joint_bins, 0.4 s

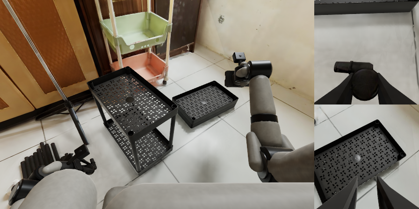R joints -13 5 10 -104 -2 70 -12, 658 -280 289, 71 -3 -71, -4 -100 0, 26. L joints 43 37 36 -116 -7 5 -73, 331 349 85, 35 -51 -79, -81 -58 1, 31. Torso joints 16. Base. Camera 65 60 741, 70 0 -71, 0 -100 0

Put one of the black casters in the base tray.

128 128 128 128 128 128 128 78 120 92 111 116 127 164 167 0 128 128 128 128
